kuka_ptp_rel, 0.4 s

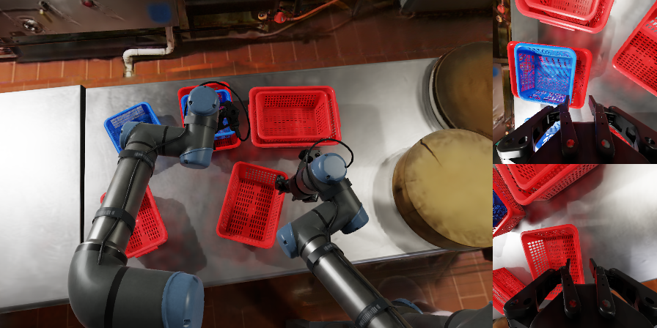R joints -61 -90 -122 -50 98 52, 458 -158 138, 6 19 -98, -38 -90 -19, 42. L joints -98 -113 -88 -62 93 65, 642 98 163, 12 4 -99, -95 -29 -13, 42. Camera 161 25 1255, 34 -5 -94, -2 -100 4

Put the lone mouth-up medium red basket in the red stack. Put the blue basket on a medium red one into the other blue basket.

R: PTP_REL {A1 2.74, A2 1.01, A3 -4.89, A4 4.34, A5 0.20, A6 -1.41}
R: GRIP(42.0)
L: PTP_REL {A1 -0.66, A2 -3.67, A3 1.56, A4 2.90, A5 -0.33, A6 3.30}
L: GRIP(42.0)
